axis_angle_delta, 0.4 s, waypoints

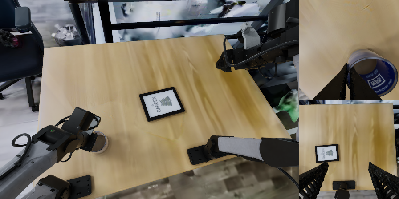R 268 -359 303, 47 -1 -89, -4 -100 -1, 94. L 173 202 37, 22 -8 -97, -52 -85 -5, 7. Camera 5 57 678, 41 -21 -89, -24 -96 12

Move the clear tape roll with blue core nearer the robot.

right position: 0.0 0.0 0.0
left position: 0.0 0.0 -0.3; rotation: 0.41 -0.61 -0.68 0.5; gripper: 3.0
